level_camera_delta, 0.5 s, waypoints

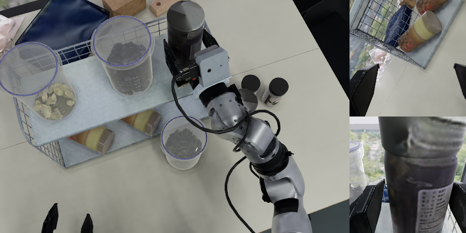R 16 533 343, -43 -5 90, 90 1 43, 62. L -209 729 54, 0 21 98, 58 80 -18, 79. Camera 846, 0 94 34, 100 0 0

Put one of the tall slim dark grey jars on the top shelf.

R503523554502501499486 L500500500500500500501
